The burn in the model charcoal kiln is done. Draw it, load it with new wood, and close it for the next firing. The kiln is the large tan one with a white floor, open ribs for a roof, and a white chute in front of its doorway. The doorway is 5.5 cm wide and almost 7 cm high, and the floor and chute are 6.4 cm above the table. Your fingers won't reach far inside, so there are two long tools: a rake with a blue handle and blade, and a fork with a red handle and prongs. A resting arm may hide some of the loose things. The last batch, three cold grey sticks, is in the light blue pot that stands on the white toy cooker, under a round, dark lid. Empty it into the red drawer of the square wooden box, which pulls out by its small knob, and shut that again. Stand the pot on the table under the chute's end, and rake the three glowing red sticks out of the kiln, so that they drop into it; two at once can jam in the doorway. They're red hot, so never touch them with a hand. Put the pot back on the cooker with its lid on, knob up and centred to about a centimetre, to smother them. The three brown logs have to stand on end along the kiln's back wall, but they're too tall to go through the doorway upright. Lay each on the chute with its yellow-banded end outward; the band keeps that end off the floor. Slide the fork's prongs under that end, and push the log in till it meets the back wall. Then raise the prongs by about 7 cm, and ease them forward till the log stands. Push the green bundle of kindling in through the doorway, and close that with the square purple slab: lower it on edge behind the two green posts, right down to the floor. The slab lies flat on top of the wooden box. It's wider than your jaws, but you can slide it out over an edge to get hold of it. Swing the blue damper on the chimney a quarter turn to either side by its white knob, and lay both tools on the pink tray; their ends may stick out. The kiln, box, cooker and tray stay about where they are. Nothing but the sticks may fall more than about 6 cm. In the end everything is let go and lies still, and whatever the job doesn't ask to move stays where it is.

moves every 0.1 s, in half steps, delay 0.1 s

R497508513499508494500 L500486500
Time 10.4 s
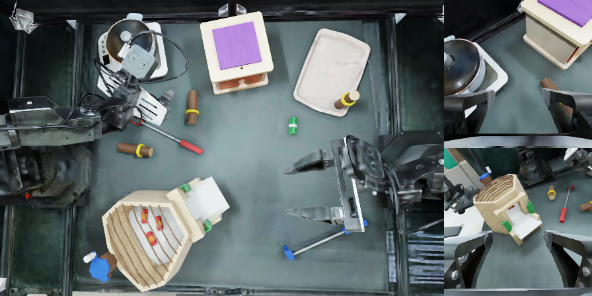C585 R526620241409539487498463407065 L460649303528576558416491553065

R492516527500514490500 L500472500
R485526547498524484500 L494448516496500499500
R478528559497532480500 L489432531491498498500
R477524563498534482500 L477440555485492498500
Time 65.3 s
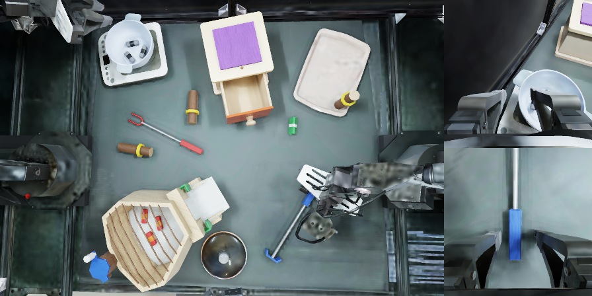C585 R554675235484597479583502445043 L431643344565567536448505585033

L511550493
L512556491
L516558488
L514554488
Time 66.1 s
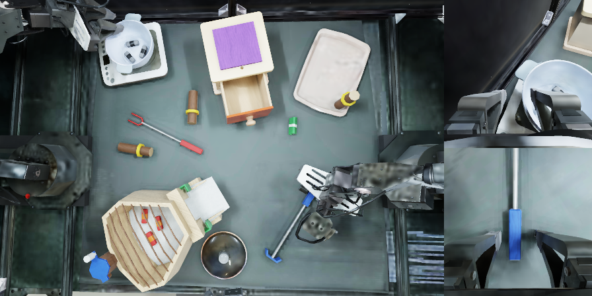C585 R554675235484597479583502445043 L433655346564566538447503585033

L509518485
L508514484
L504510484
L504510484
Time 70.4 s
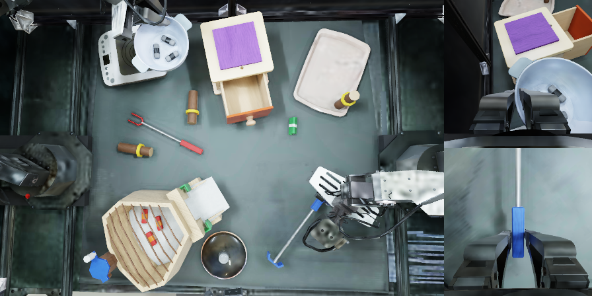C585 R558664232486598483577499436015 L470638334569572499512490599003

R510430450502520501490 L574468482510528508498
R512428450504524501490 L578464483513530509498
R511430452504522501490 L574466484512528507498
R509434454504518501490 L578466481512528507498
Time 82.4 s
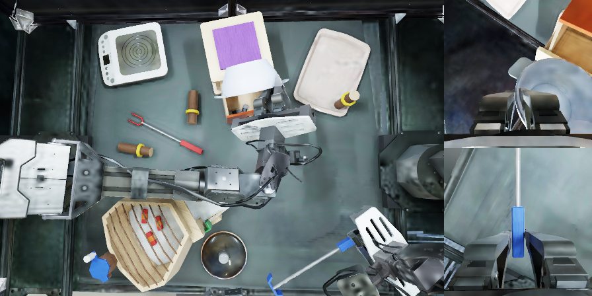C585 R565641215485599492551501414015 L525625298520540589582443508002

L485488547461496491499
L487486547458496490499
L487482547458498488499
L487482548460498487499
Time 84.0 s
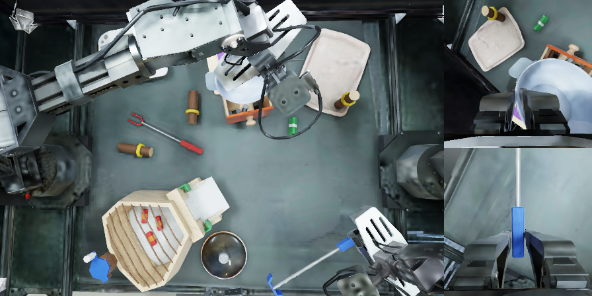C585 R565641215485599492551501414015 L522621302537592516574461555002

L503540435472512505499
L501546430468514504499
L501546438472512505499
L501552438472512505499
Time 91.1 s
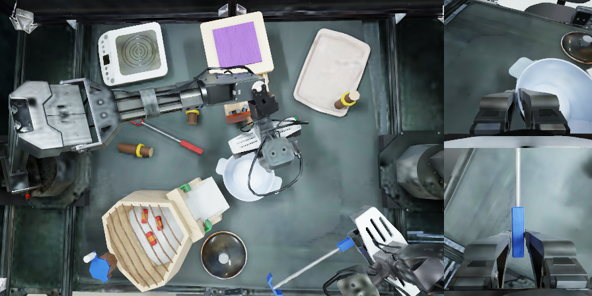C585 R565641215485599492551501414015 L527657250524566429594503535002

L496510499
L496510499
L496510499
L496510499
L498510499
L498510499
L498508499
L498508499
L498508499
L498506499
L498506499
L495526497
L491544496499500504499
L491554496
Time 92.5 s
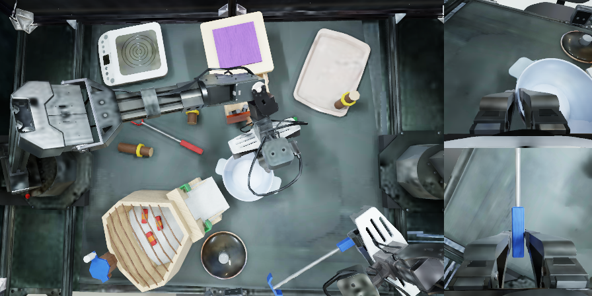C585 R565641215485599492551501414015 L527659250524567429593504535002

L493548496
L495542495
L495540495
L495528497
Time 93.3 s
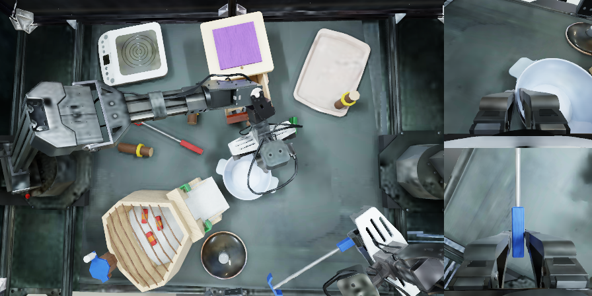C585 R565641215485599492551501414015 L527666250524566429593505536002

L491520498
L484512494500502500499
L479504489
L471504484
L467506483
L466504480
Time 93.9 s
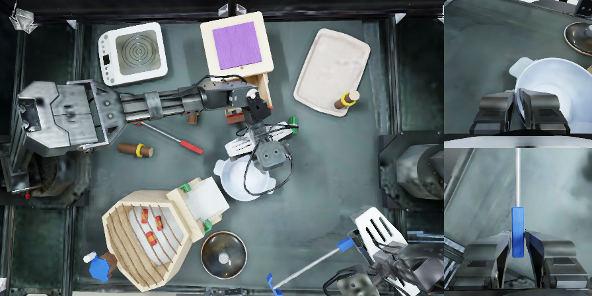C585 R565641215485599492551501414015 L525666249525566429593504537002

L465504476
L467504475
L467506475
L474506480
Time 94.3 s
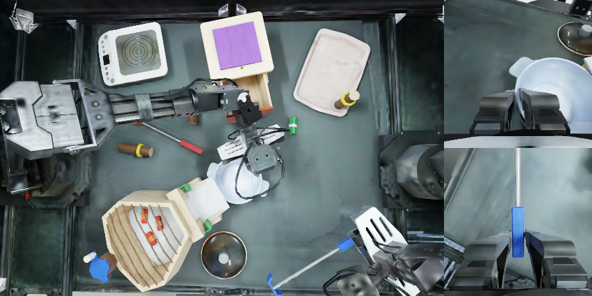C585 R565641215485599492551501414015 L520666248526566429593504538002

L483504482
L488504484
L490506486
L490504486502504501525
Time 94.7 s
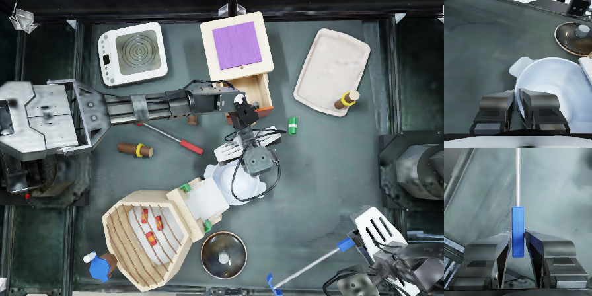C585 R565641215485599492551501414015 L519666247526566429593504538002

L490504486502504501525
L491502488500504500518
L495500497
L496498501
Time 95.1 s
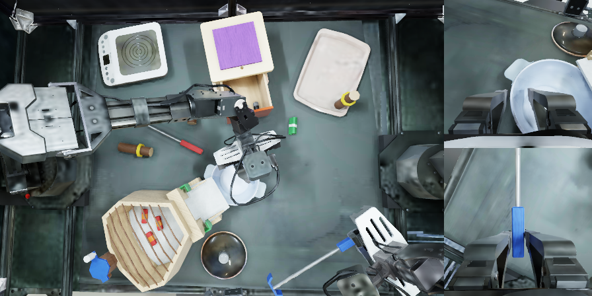C585 R565641215485599492551501414015 L518667245524566429593505536026

L494498501
L494498501
L498482509
L500464516
L498438525502498500500
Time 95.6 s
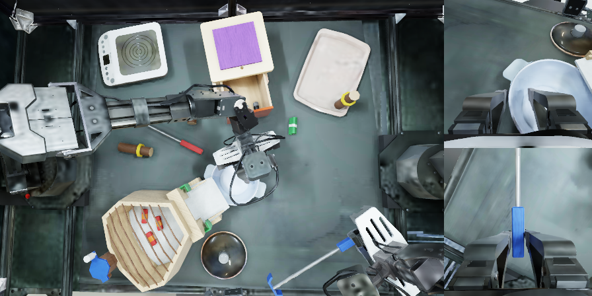C585 R565641215485599492551501414015 L517667244523566429593506535026

L499418529
R495502512 L489414546510494500500
R488502519 L479420557517490504500
R488502526 L475430558519490503500
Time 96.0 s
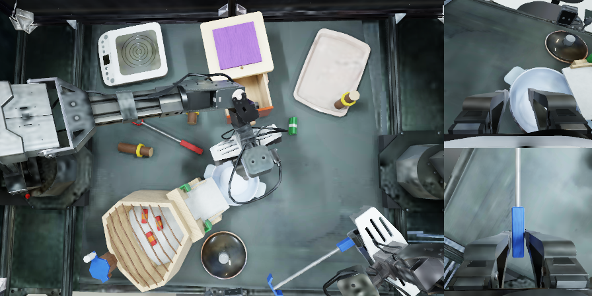C585 R564641216485599492552501415015 L515655249523570432592507538026

R479504540 L473434558520488505500
R474508552 L470436561520488507500
R472510561 L468436562522488507500
R470512569 L468434563522488507500
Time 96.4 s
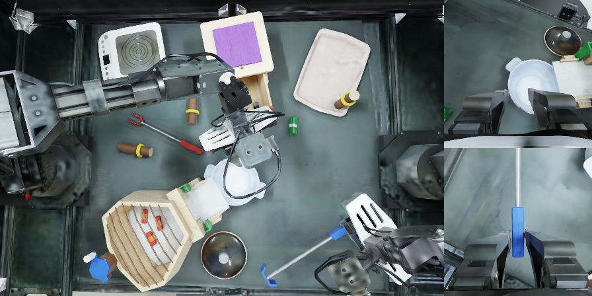C585 R560641223484598492552502415015 L510645257522578442589508544026

R469516574 L469432565522486507500
R468516578 L469434565523486509500
R463514577 L467436568523486509500
R463512575 L467434568524486506500
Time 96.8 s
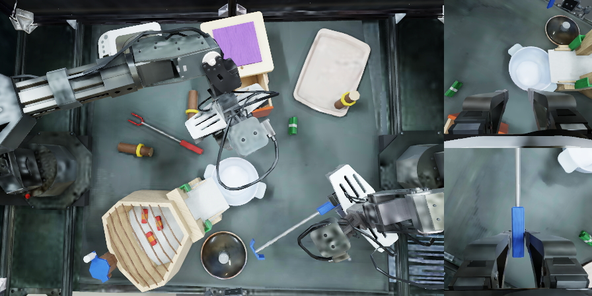C585 R555643235485599493552501415015 L506636265521585452586508551026

R459508574 L467434566522486507500
R459508576500504500490 L465432560522488507500
R459508576 L462432553520488505500
R462508573 L462434546516490504500
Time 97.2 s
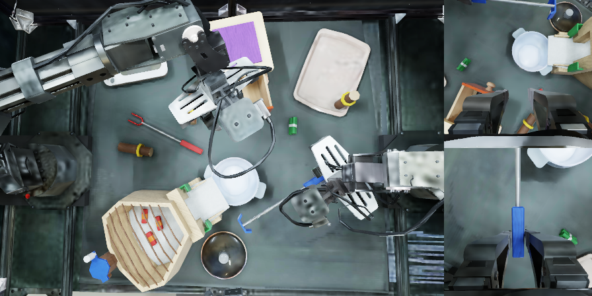C585 R548645249486599493552501415015 L499624275518592465581506558026

R473504550 L474452535511492501500
R475504541 L475458525506494501500
R476504537 L473460515
R477504539 L474460511
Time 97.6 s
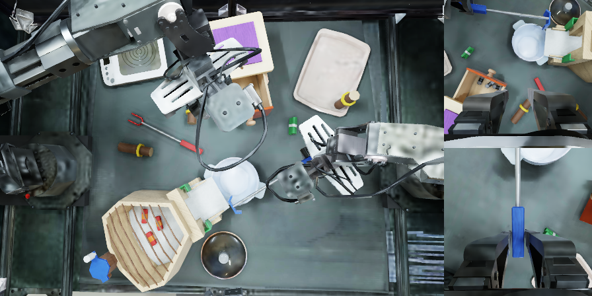C585 R543646257486599493552501415015 L494617278517593469580505560026

R480502536 L476466512
R482502529 L480472511
R488500519 L486480512
R488500509 L488484511
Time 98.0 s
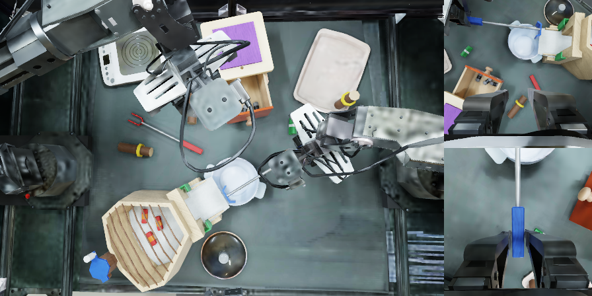C585 R541647262486599493551501414015 L491613278517594469580505560026

R484502502 L490484511
R482504500 L488482511
R484504500 L488482511
R483502498 L488482511
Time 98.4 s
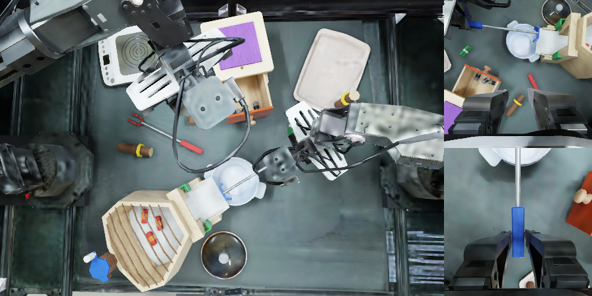C585 R539648263486599493551501414015 L489611277517594469580505560026

R486500495 L490484511
R491498496 L495490512
R495498495 L499494511
R497498497 L499496513
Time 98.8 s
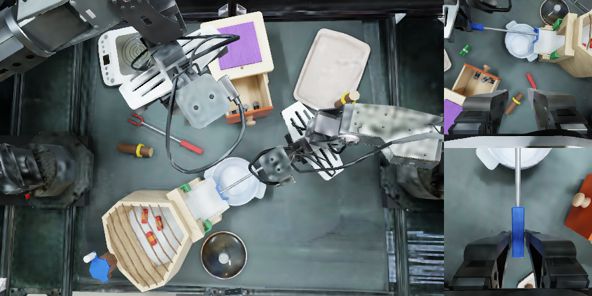C585 R537648262486599493551501414015 L488609277517594469580505560026

R497498497 L499496513
R497498497 L499496513
R497498497 L499496513
R497498497 L500496510
R497498497 L500496510
R497498497 L501498506
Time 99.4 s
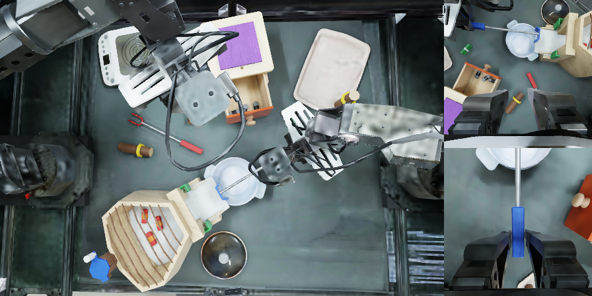C585 R537648262486599493551501414015 L488609278518594470579505561026

L501498504
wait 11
R485500491
R472504480501500498490
R453502466
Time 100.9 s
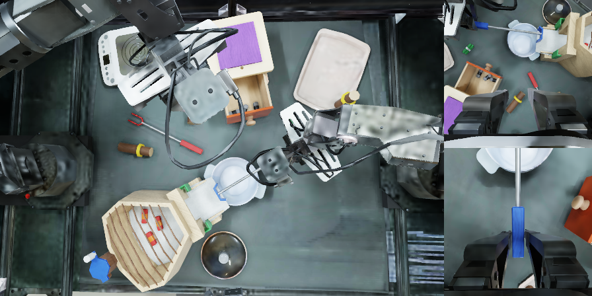C585 R536648261486599493551501414015 L488609279519594470579504561026

R440498459
R436496456
R438496456502502500490
R440496455500504500490
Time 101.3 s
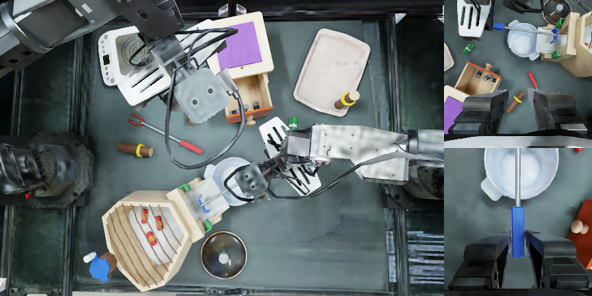C585 R526648254487599493550501414015 L488609279519594470579504561026

R441494453500506502490
R444494456500508502490
R444494458500508502490
R446496464500512502490
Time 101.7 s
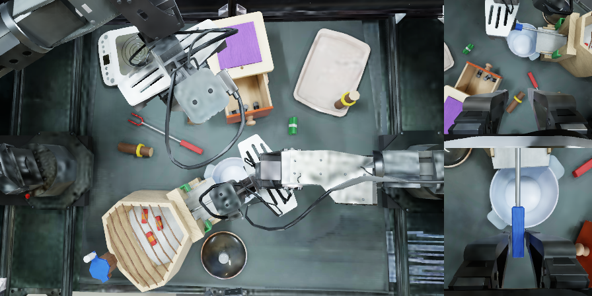C585 R515648246487599494546501411015 L488609279519594470579504561026

R445494468500516502490
R443492469500516502490
R443492471500516502490
R445490470501518504490
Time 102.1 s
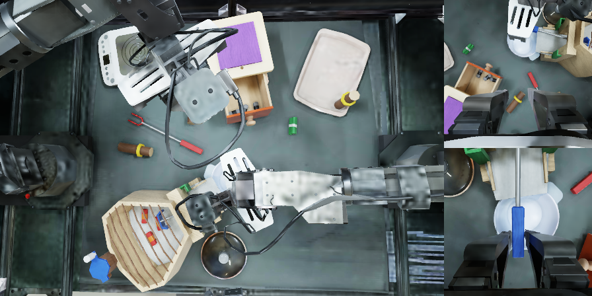C585 R505648239486599495536500407015 L488609279519594470579504561026

R445488470501518504490
R445488468500518502490
R445488468500516502490
R450492473501514504490
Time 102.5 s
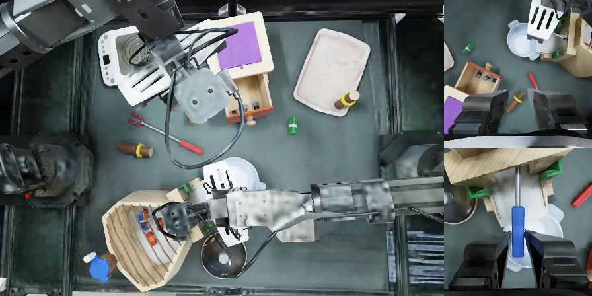C585 R496648234486599497526500403015 L488609279519594470579504561026

R458498479501512504490
R477510489501508504490
R491518498
R497520503
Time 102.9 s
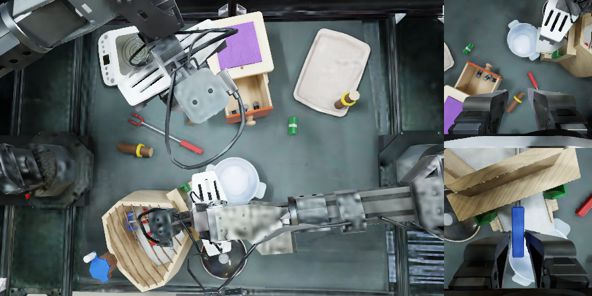C585 R490650230485599498519501402015 L488609279519594470579504561026

R501524504
R515510511500498500490
R527492516500494502490
R538486520501492504490
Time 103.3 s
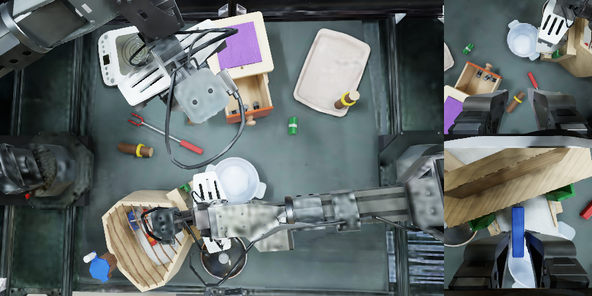C585 R492655230486599497520500402015 L488609279519594470579504561026

R542478521501492506490
R543480524499492504490
R543480524499492504490
R540482529501492504490
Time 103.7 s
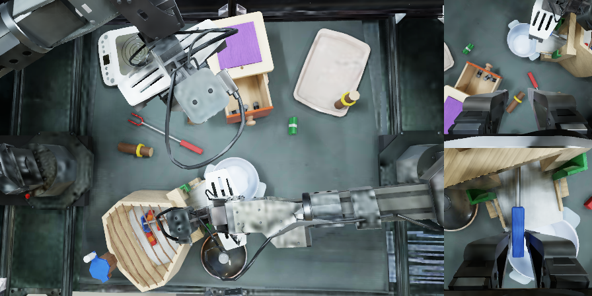C585 R498655232486599497525500403015 L488609279519594470579504561026

R541482531501490506490
R538484536501486504490
R535484541501482504490
R533486543501482504490
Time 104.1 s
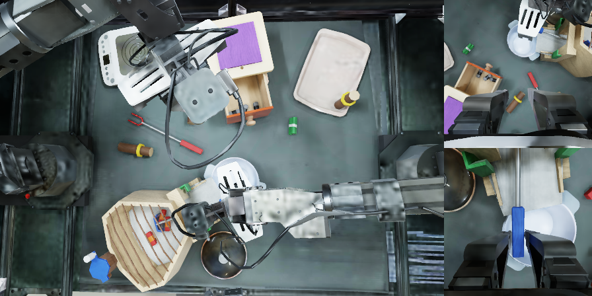C585 R505655235486599496533501406015 L488609279519594470579504561026

R533488543501482504490
R535488543501484504490
R535488543499484504490
R537488542499490504490
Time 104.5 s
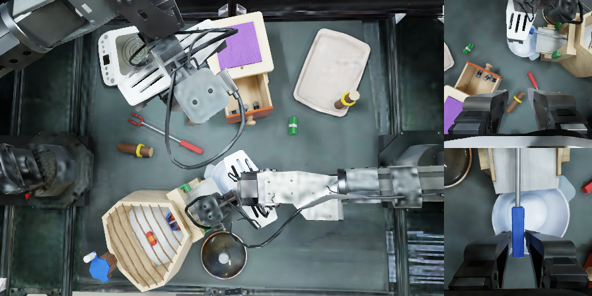C585 R510655241486599494545501411015 L488609279519594470579504561026

R541490541500494502490
R547494540502494500490
R550496535502492500490
R560498543503492497490
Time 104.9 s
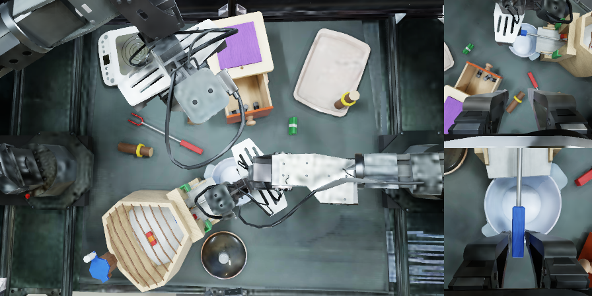C585 R513654245482598493547502412015 L488609279519594470579504561026

R571504555502494493490
R562508553503496489490
R562510551503500489490
R561512549503500489490
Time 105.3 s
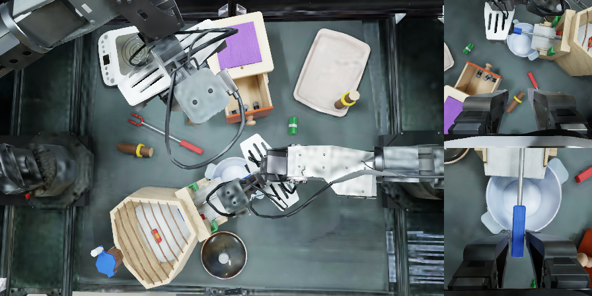C585 R517653248480598491551503414015 L488609279519594470579504561026

R564512552505500488490
R558512550505502488490
R555512548505502488490
R555514548505504486490
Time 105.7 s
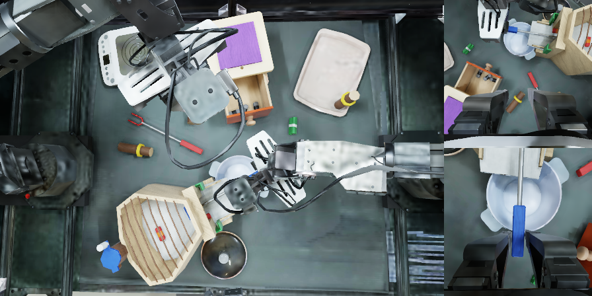C585 R520653249480598491552503415015 L488609279519594470579504561026

R558514550505504486490
R560514549505504486490
R558514552505504486490
R551516549503504487490
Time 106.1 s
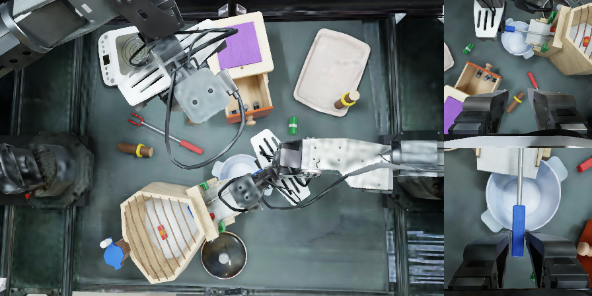C585 R522653250480598491552503415015 L488609279519594470579504561026

R546518546503504487490
R544518543503504487490
R544518543505504486490
R544518543505504486490
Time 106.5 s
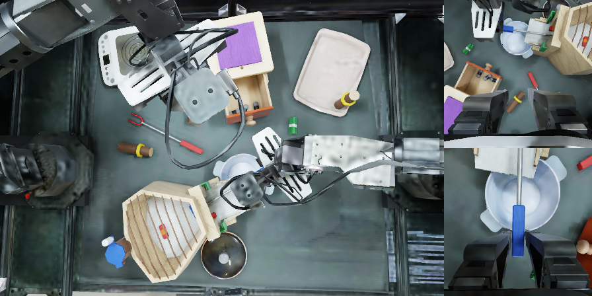C585 R522653251480597491553503415015 L488609279519594470579504561026

R544518543503506487490
R544518543505504486490
R545518542505504486490
R545518542505504486490
R545518542505504486490
R545518542505504486490
R545518542505504486490
R544516543505504486490
R544516543505504486490
R545518542505504486490
R545518542505504486490
R500500500500500500490
R500500500
R505502505
R506504507
R505502505
R502500501
R500500500500500500490
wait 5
R494502493
R488506486
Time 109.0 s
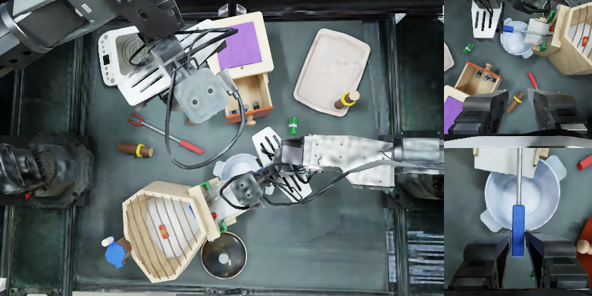C585 R522653251480598491552502415015 L488609279519594470579504561026

R486504477501504498490
R487502470501508496490
R495502470502512493490
R502502473502514493490
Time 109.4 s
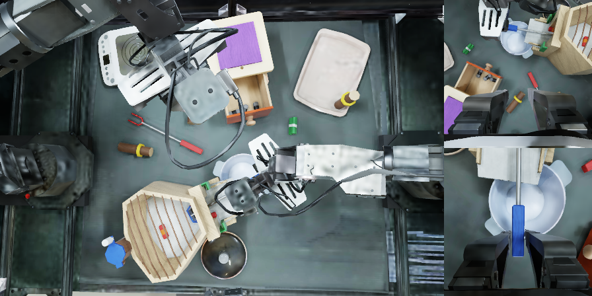C585 R521654247482598491549501413015 L488609279519594470579504561026

R503504479503512495490
R502504483503508495490
R502502485503508495490
R504502484503508495490
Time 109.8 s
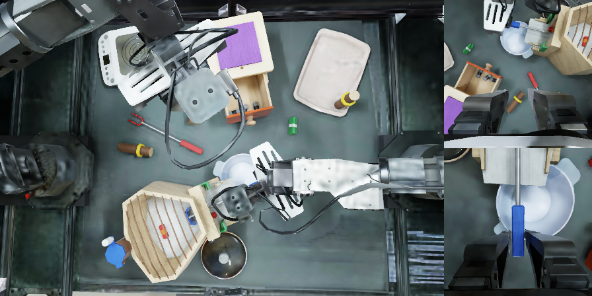C585 R521654243485599493542500409015 L488609279519594470579504561026

R502502485501508496490
R501500494
R496496501500502502490
R497498503
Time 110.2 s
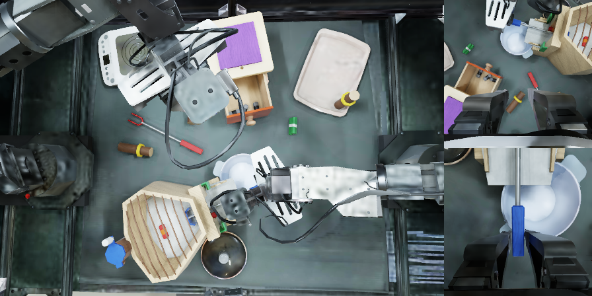C585 R522655242487599494539500408015 L488609279519594470579504561026

hold
hold
hold
hold
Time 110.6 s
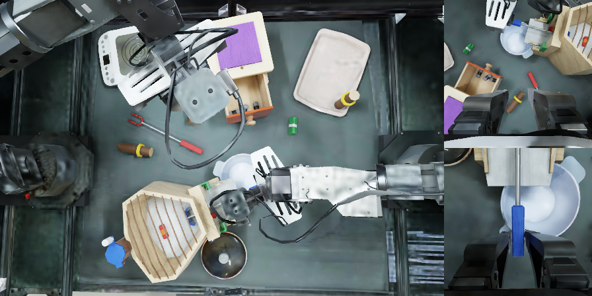C585 R521655242486599494539500408015 L488609279519594470579504561026

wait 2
R508496506
R513494511502500501490
R520494514
R522496513
R524500513
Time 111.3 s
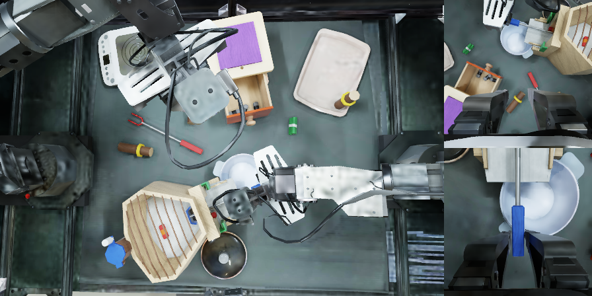C585 R523654243486599495538501408015 L488609279519594470579504561026

R524500513
R524500513
R523498511
R516500508
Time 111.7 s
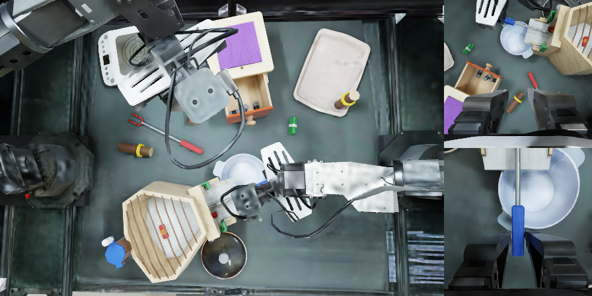C585 R527655244485599495538501408015 L488609279519594470579504561026

R516500508
R516500508
R516500506
R511504503
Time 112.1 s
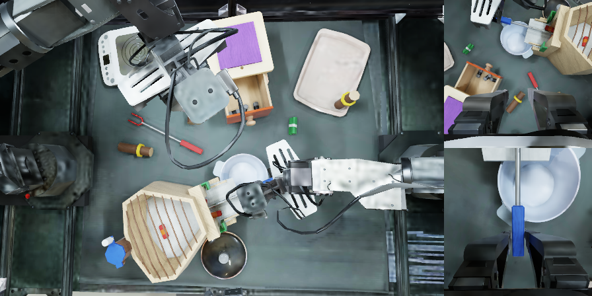C585 R529655245485599495538501408015 L488609279519594470579504561026

R506506501498498499490
R506506501
R506504501
R504504501
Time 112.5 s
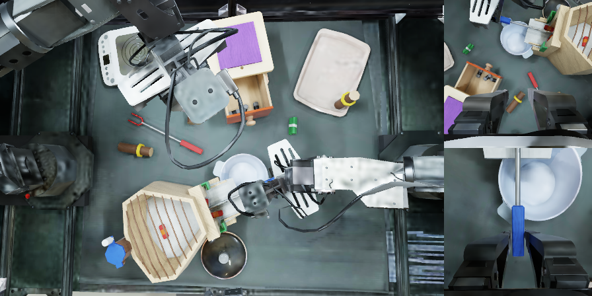C585 R529655245485599495538501408015 L488609279519594470579504561026

R504504501
R504504501
R504504501
R504504501
R505504503
R504504501
R504502501
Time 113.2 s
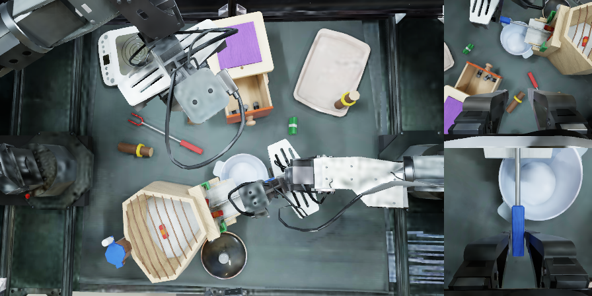C585 R529655245485599494539500408015 L488609279519594470579504561026

R504502501
R504502501
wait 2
R514500505
R523498511
R531498515
R530498513
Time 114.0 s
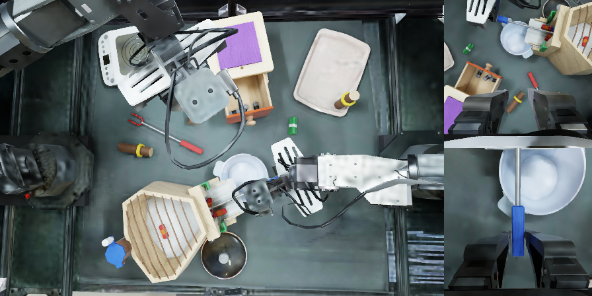C585 R532656246487599494539500408015 L488609279519594470579504561026

R530500513
R525500510
R520500507
R518500506
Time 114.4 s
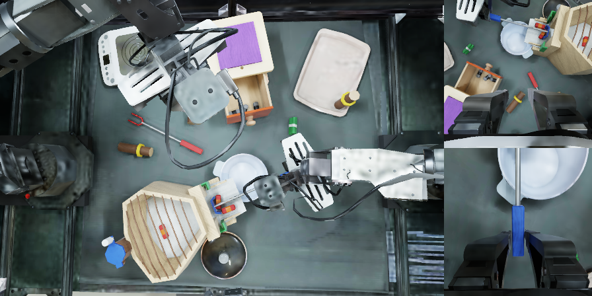C585 R537656248487599494539500408015 L488609279519594470579504561026

R516500506
R514500507
R514500507
R507500504
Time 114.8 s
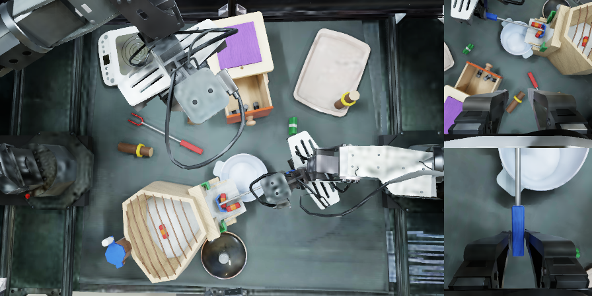C585 R540656249486599494539500408015 L488609279519594470579504561026

R500500502
hold
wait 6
R495486495502502500490
R488470493
